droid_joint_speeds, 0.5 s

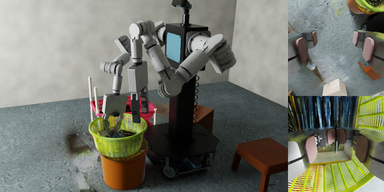R joints -24 112 21 -29 47 77 -53, 542 38 390, 17 4 -98, 97 19 17, 14. L joints -144 -81 114 -107 -54 149 -14, 459 415 673, -5 1 -100, -69 -73 3, 102. Camera 901 1675 1273, -32 -88 -34, -94 34 0

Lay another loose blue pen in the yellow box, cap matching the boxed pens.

[-0.03, 0.01, 0.00, 0.02, -0.02, -0.04, -0.01, 0.76, 0.00, 0.00, 0.00, 0.00, 0.00, 0.00, 0.00, 0.00]
